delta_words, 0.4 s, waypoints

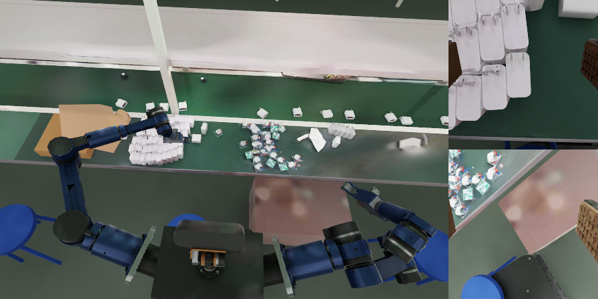R 497 856 329, 3 83 56, 74 36 -57, 75. L -226 1103 716, 1 91 42, 100 -1 0, 74. Camera 1229, 2 85 52, 100 -2 0

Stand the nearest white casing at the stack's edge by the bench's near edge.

L left 6 down 24 away 7 tipnear 4 ccw 2 close 46
